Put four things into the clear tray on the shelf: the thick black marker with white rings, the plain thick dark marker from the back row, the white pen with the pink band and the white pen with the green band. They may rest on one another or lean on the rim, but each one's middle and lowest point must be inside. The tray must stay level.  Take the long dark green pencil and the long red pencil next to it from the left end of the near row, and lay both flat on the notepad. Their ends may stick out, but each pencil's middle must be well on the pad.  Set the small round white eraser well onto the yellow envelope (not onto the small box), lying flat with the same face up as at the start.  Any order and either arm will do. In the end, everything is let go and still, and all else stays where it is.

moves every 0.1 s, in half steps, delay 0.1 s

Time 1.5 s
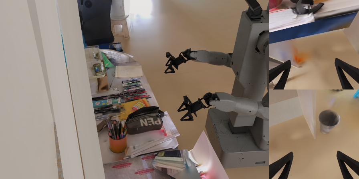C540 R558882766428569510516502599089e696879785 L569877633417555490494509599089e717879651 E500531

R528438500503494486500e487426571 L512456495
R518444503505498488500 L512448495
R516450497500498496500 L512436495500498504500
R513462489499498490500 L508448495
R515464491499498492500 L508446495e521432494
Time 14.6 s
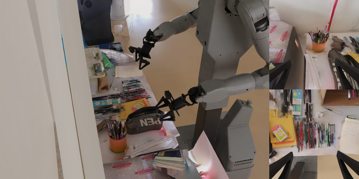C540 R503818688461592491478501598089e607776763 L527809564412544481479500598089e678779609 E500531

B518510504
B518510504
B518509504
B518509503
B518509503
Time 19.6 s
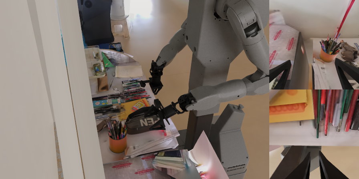C540 R531863670497600498474501597016e602777747 L513809548413544479476500597089e663779597 E475562

R477516496e451496508
R482510491e446492515
R477502498
R465500509
R476502503e458490512
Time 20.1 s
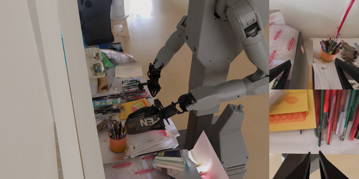C540 R527867668497600498475501597016e595776748 L513809548413544479476500597089e663779597 E475562

R483504497e450486516
R478500502
R476496511
R489496504e487494507
Re491494506
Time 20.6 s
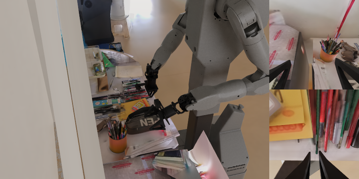C540 R524868668497600498475501597016e588775749 L513809548413544479476500597089e663779597 E475562

R498496502
R498496502
R498496502
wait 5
R498500500500502500500
R494500501500506500500
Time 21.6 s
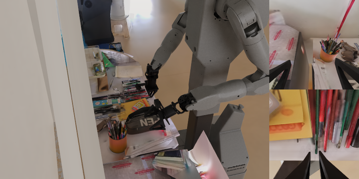C540 R524868669496600499475500597017e587775750 L513809548413544479476500597089e663779597 E475562

R496506501
R498512500e469488510
R504510497e462486513
R493498497
R500500500 B500500500
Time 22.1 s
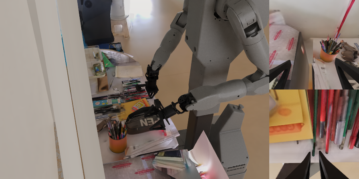C540 R523869669496600499479500598016e584774751 L513809548413544479476500597089e663779597 E475562

R500500500500500500500
hold
hold
R505498495
R517484493
R529470492498502498500
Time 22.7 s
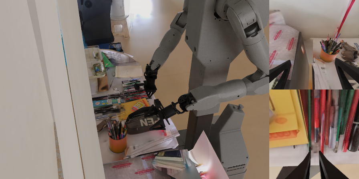C540 R522869669495600499479500598016e584774751 L513809548413544479476500597089e663778597 E475562

R533478492500502498500
R528496497502504498500e405454547
R514500499e360442553 L500496498e500502498
R488494500e362450547
R450490518503504506500e386460534
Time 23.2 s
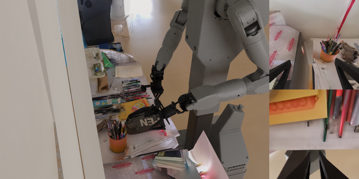C540 R534868664500600497479503598016e580771754 L513808548412543478476500597089e663777597 E475562

R445494521503504506500e414470521 L500506500
R454500513e446484506
R471502506
R492504502
R504504499
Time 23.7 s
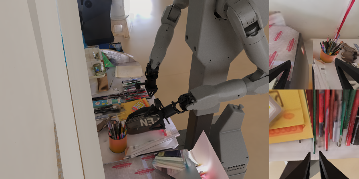C540 R524867667497600498482501598017e566765757 L513808548412543478476500597089e663778597 E475562

R502504500
R502504500
R502504500
R502504500
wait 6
R498504500
R498506500
R496508501
R496508503
R496506503e484496501
R496504501e484496501
